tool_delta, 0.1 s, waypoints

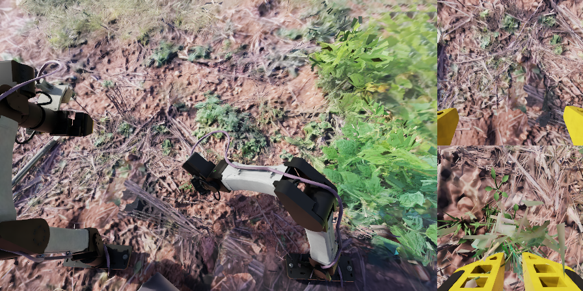R -55 813 389, -22 88 42, 84 -5 54, 15. L -415 534 420, 1 88 47, 100 1 -3, 94. Camera 880, 0 83 56, 100 0 0

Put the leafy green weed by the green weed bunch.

R498488513508501495485 L500500500
